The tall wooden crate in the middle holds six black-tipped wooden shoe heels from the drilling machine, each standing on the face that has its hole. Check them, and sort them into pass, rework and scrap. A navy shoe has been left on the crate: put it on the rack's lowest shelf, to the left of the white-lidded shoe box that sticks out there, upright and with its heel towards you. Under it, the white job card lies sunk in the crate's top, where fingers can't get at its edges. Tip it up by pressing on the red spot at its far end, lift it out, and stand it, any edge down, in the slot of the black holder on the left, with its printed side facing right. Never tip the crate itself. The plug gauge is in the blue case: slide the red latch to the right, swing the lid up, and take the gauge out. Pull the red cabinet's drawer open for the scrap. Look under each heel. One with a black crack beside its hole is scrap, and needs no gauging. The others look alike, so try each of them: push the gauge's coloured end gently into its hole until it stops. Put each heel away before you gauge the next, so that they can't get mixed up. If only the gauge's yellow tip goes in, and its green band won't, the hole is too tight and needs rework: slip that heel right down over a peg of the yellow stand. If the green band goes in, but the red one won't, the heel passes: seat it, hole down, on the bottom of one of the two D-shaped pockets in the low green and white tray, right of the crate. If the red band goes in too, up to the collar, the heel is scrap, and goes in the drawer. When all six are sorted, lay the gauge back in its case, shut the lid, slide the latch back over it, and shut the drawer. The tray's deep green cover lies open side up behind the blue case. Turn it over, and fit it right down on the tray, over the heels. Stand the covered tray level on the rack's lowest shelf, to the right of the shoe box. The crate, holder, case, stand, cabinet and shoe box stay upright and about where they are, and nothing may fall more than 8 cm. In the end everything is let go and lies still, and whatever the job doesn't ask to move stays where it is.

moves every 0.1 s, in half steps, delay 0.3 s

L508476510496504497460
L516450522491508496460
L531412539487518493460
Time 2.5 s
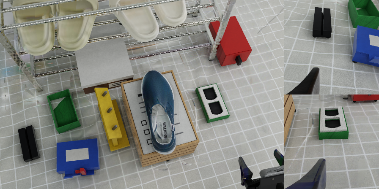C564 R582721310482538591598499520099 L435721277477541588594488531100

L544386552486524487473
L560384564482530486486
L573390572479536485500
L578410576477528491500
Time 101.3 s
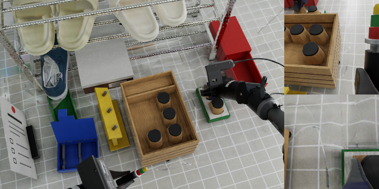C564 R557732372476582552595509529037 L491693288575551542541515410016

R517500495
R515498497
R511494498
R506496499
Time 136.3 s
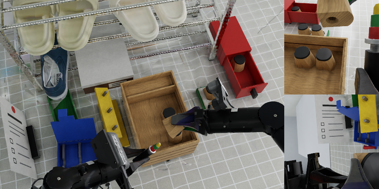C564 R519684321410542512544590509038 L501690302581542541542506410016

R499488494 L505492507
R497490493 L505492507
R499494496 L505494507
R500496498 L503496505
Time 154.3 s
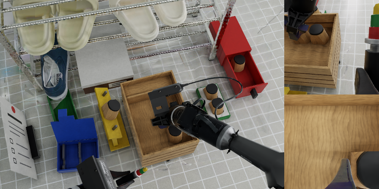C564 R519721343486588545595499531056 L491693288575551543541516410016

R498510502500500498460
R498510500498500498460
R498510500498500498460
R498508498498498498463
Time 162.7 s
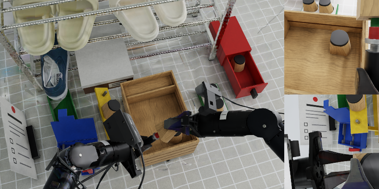C564 R516683319420557518560579517037 L502697312570562536542505410016

L504496501
L504496501
hold
hold
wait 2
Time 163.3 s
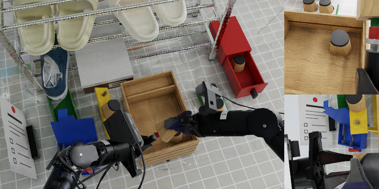C564 R516683319420557518560579517037 L502697312570562536543505410016

hold
L494504499
L486510497
L477520493
L468528487
L463536482
L457538481
R504498503 L456530466500500500490
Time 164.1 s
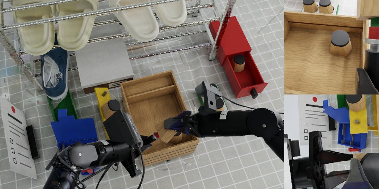C564 R516684319420557518560578517037 L501698312570561536542506409016

R503496505 L457520452502502498490
R488506510505502497490 L470496430507504495490
R472516517508502491490 L480478418509504494490
R467520522508504489490 L488472420509504494490
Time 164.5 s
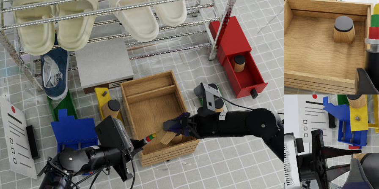C564 R515684318420558516560578517037 L495702310569561538544507410016

R454530533513504484490 L490470420510506492490
R443534539516504481490 L490472420508506491490
R436538544517506479490 L490472420508504493490
R434540543517506477490 L494486441503504495490
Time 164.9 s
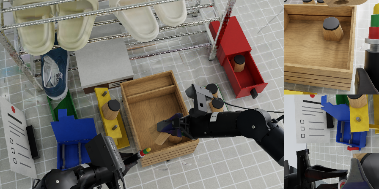C564 R510687319423561517563575518037 L492697298572555542543513411016

R434538543519506479490 L495500466
R438534542519504479490 L495512483
R456522536515504487490 L495514487
R463516531515504489490 L497514487
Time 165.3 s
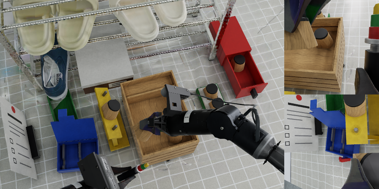C564 R500694323430568521571567521037 L492691290574550544541518411016

R468514528512502490490 L497514487
R468512528512502492490 L498510489
R470510524512502492490 L499506494
R475508519511502494490
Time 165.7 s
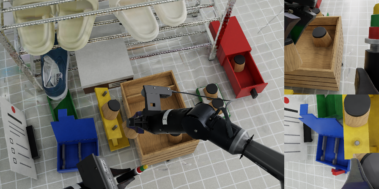C564 R492699327438574526578558524037 L491692289575551543541516410016

R482504519511502494490
R484502517509500496490
R484500519509500496490
R484502517509500496490
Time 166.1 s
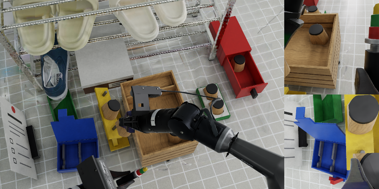C564 R488702329441576528581554525037 L491693288575551543541515410016

R487504514507500495490
R492502511507500497490
R496498509
R500496510
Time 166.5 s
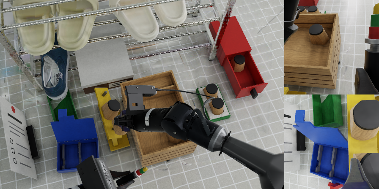C564 R485703330442576530582552526037 L491693288575551543541515410016

R500494510
R500494510
R500494508
R498496508
R499498506
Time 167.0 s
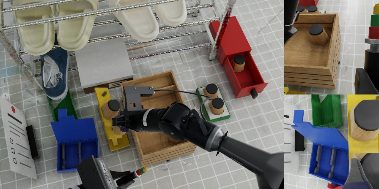C564 R485704330443576530582551526037 L491693288575551543541515410016

R499496504
R500498502
R498498502
hold
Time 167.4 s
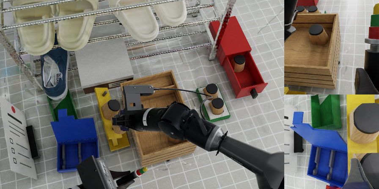C564 R485703331443576531582550528037 L491693288575551543541515410016

hold
hold
R498504502
R495510503
